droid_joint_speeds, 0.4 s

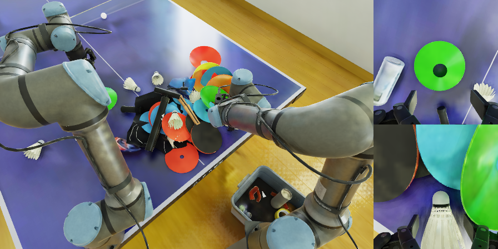R joints -62 -110 -115 -47 90 -57, 520 -184 18, 0 0 -100, 100 -10 0, 76. L joints -61 -115 -79 -78 90 -35, 636 508 184, -1 -1 -100, 90 -43 -1, 88. Camera -102 -10 922, 55 4 -83, 7 -100 0

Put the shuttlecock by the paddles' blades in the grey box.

[0.00, 0.00, 0.00, 0.00, 0.00, 0.00, 0.53, 0.00, 0.00, 0.00, 0.00, 0.00, 0.00, 0.00]
